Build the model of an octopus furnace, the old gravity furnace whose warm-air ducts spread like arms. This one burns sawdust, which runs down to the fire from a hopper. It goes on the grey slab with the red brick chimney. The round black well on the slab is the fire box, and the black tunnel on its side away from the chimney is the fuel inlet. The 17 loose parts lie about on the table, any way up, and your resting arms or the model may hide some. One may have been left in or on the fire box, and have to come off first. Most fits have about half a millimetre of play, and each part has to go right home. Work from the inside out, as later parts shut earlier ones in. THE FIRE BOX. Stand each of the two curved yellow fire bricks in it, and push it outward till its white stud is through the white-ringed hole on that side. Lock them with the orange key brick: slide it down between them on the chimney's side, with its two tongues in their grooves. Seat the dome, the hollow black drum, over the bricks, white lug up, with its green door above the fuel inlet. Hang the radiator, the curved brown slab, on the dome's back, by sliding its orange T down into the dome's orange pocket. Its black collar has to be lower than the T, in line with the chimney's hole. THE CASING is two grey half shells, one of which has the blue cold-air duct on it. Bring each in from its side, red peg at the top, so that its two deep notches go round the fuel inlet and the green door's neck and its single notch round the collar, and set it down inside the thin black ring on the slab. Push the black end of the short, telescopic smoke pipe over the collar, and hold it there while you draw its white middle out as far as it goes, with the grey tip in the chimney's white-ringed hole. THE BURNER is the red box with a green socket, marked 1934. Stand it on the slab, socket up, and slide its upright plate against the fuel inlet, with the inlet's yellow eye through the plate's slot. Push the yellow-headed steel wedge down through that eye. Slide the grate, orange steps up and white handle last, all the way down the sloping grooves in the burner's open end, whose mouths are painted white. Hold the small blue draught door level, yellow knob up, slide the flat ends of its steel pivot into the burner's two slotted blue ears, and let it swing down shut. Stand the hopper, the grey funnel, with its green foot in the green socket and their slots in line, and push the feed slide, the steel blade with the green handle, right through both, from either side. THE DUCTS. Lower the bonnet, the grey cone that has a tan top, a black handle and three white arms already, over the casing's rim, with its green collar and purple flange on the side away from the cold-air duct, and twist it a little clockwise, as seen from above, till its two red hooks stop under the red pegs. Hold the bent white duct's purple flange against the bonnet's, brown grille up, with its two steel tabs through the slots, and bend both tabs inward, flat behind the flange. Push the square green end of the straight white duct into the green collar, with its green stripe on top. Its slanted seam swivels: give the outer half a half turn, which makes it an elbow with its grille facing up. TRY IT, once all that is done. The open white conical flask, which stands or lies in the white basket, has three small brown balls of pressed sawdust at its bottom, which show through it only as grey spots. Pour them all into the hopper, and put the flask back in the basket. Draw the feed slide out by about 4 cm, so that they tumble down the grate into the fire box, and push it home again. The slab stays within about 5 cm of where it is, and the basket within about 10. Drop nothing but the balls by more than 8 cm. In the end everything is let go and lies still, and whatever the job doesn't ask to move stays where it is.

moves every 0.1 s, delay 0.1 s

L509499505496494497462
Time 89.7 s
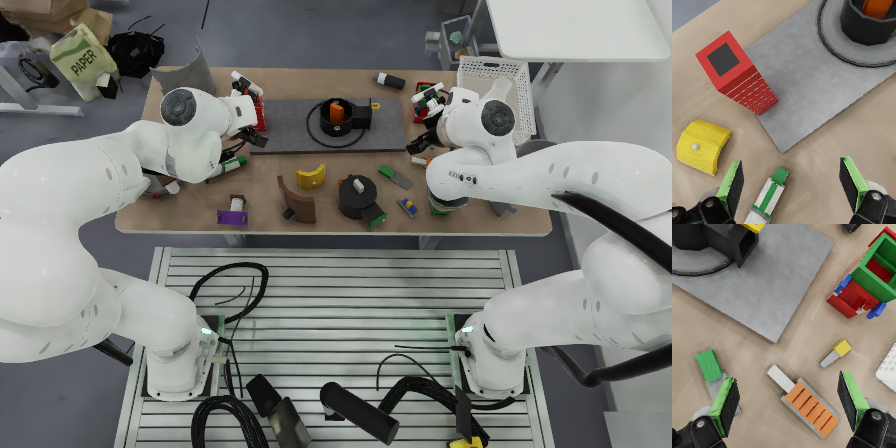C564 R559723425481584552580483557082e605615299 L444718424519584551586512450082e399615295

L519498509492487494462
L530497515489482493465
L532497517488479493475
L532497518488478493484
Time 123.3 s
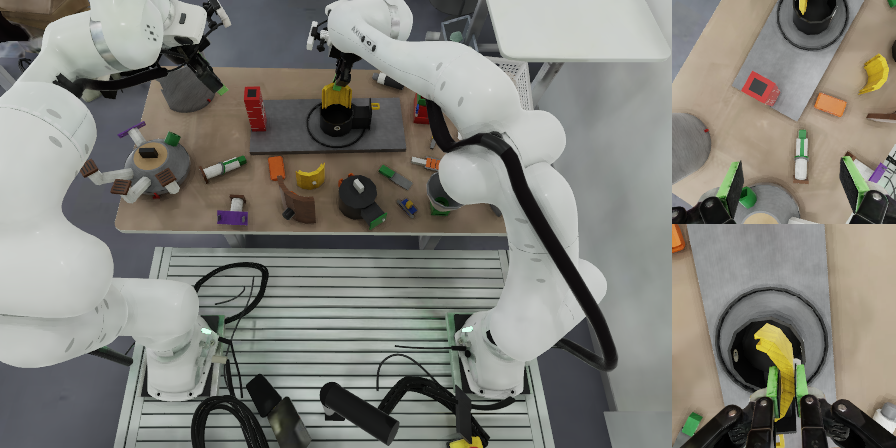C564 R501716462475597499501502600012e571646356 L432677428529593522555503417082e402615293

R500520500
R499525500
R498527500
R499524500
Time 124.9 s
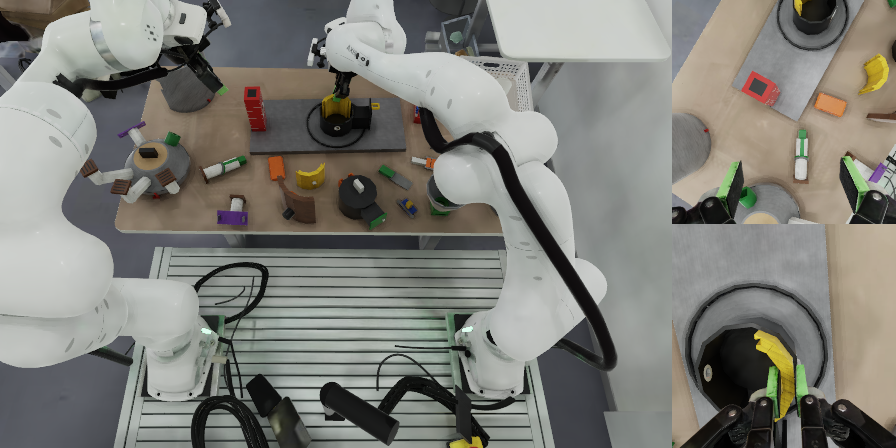C564 R501730464476597501501499600012e570649357 L432677428529593522555503417082e402615293

R500500502
R500500502
R500500502
R500500502
hold
R500500502500500500524
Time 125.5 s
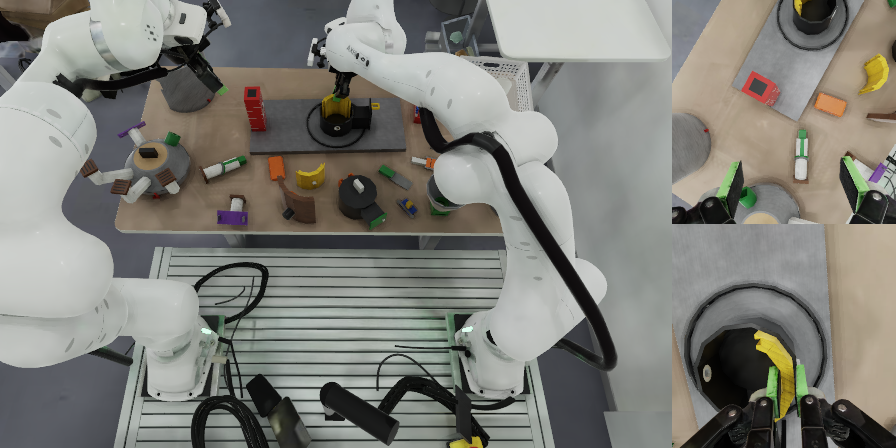C564 R501730465476597501501499600012e570649357 L432677428529593522555503417082e402615293

R500501502500500500524
R500500501500500500523
R500500497499500500513
R502491497
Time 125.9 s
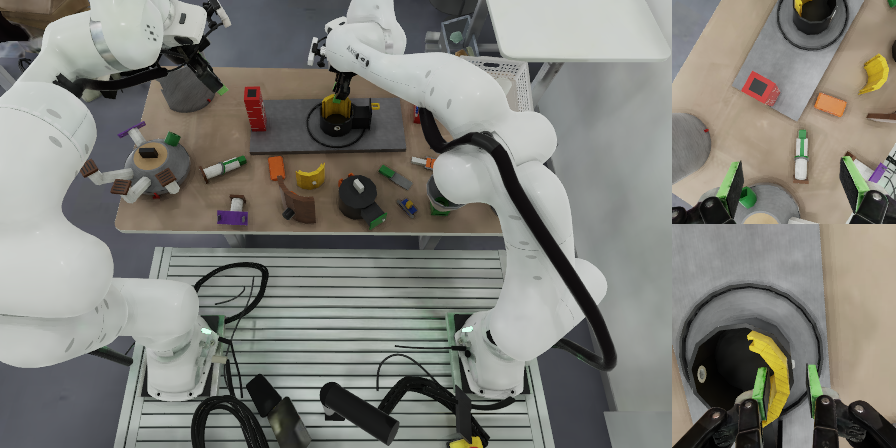C564 R501730466476597502501498600034e570649358 L432677428529593522555503417082e402615293

R505483497
R503478488500498499500
R499479477500497497500
R491488461501495496500
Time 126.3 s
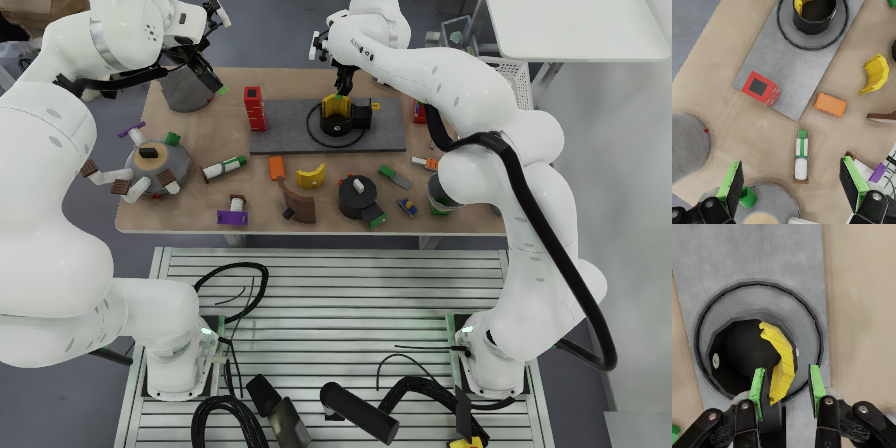C564 R501722461477597501498498600036e572644353 L432677428529593522555503417082e402615293

R488494453501494495500
R486498447501492494500
R486498446501492493500
R485497445501492493500
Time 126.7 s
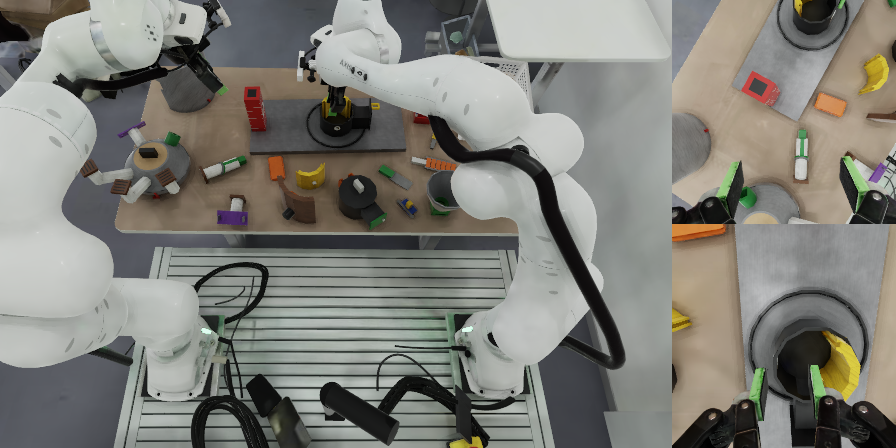C564 R496720440485599500486497599036e573634342 L432677428529593522555503417082e402615293

R485497445501492494500
R485497445500492494500
R486497445500492494500
R486499445500492493500
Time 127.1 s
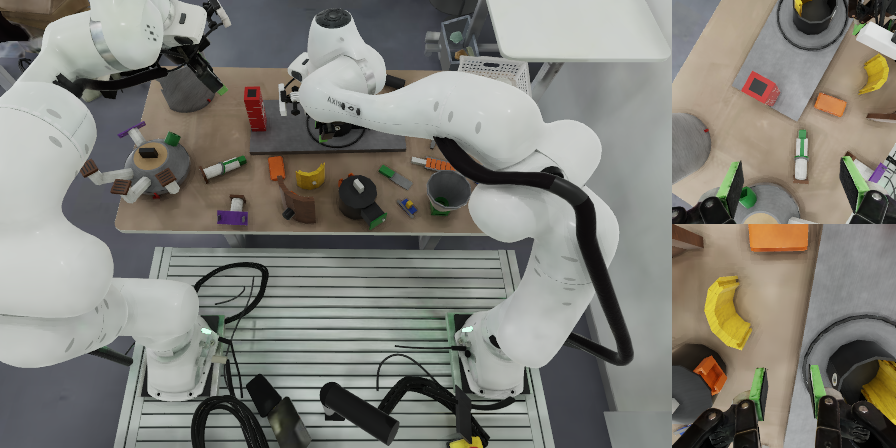C564 R489718417494600500473499596036e574628332 L432677428529593522555503417082e402615293

R485501445500492494500
R491512465500495496500
R497521484500498498505
R502517500
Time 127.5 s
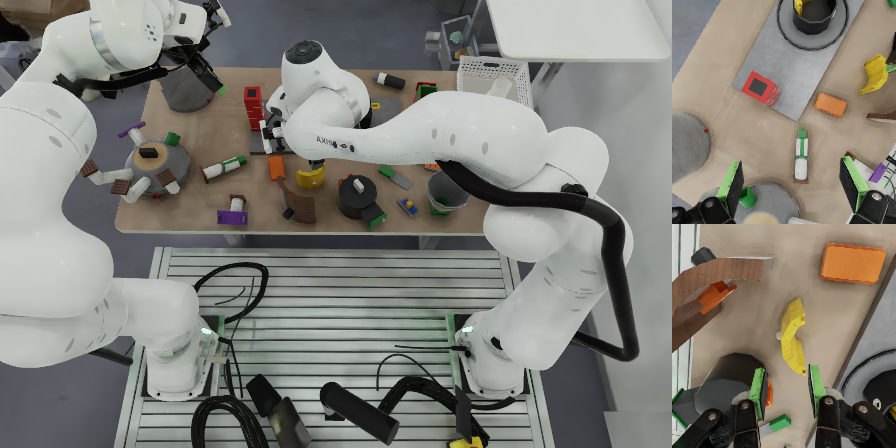C564 R485721401500600500465500594036e575625326 L432677428529593522555503417082e402615293

R499506500
R499497499
hold
hold
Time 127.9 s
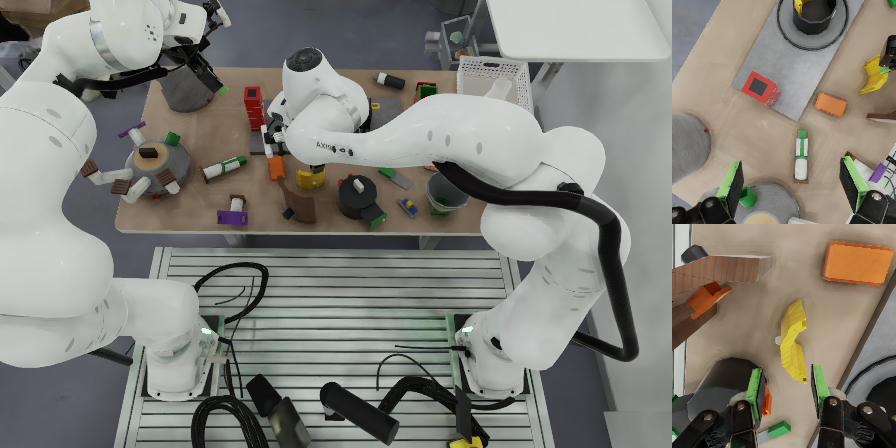C564 R485724401500600500465500594040e574626327 L432677428529593522555503417082e402615293

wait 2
R501508500
R501517500
R500522501
R499521501
